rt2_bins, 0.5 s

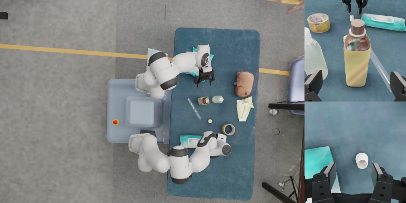R 518 -164 57, -2 0 -100, 98 -18 -2, 47. L 375 263 189, 25 -81 -53, -96 -29 0, 85. Camera -56 107 2014, 3 0 -100, 99 11 3

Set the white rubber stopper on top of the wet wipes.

0 128 128 123 128 128 129 157 128 128 128 128 128 128 1
